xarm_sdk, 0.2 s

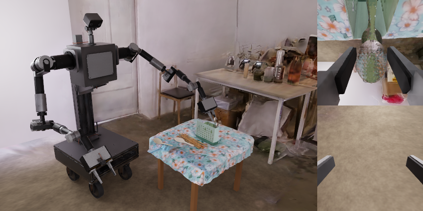R 709 -422 124, 74 0 -67, 0 -100 0, 82. L 853 484 208, 58 -6 -81, 13 99 2, 33. Base. Camera 1644 -1094 945, -61 72 -34, 76 65 0
right.set_servo_cartesian([709.1, -421.6, 123.6, -179.6, -48.0, -0.6])
right.set_gripper_position(850)
left.set_servo_cartesian([852.7, 483.8, 207.9, 178.9, 35.6, 171.9])
left.set_gripper_position(340)
base.move(0.0, 0.0, 0.0)

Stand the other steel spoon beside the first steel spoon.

right.set_servo_cartesian([709.1, -421.8, 123.6, -179.6, -47.9, -0.6])
left.set_servo_cartesian([852.8, 483.9, 202.3, 178.9, 35.6, 171.9])
left.set_gripper_position(279)
